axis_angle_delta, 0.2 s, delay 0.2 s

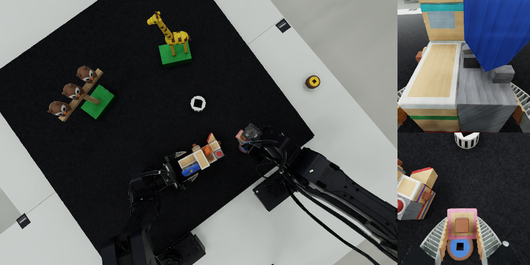R 222 -193 122, 55 21 -81, 31 -95 -4, 30. L 252 26 43, -8 -96 -25, -100 9 0, 90. Camera 294 -49 833, 5 -3 -100, -57 -82 0

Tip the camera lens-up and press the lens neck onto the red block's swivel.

right position: 0.0 0.0 0.0; gripper: 0.9
left position: 0.0 0.0 0.0; rotation: 0.12 -0.88 -0.46 0.1; gripper: 8.6
